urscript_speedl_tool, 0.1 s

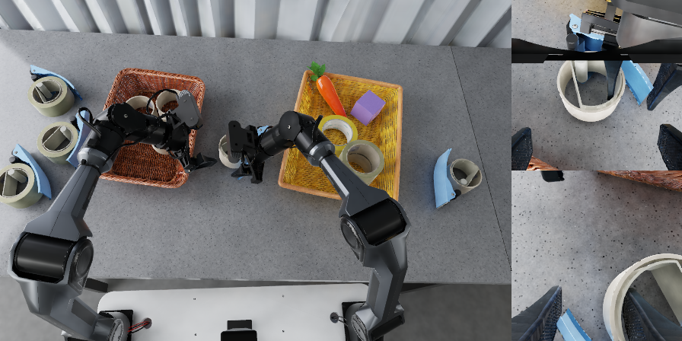R -18 813 371, -59 80 -6, -11 -1 99, 44. L -93 739 391, 63 74 24, 37 -1 -93, 96. Camera 868, 4 92 40, 100 -4 0

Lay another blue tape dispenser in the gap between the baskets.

speedl(in_tool([0.002, 0.007, 0.003, -0.03, 0.00, -0.02]), a=5) # right
rq_move(171) # right
speedl(in_tool([0.000, 0.000, 0.000, 0.00, 0.00, 0.00]), a=5) # left
rq_move(9) # left
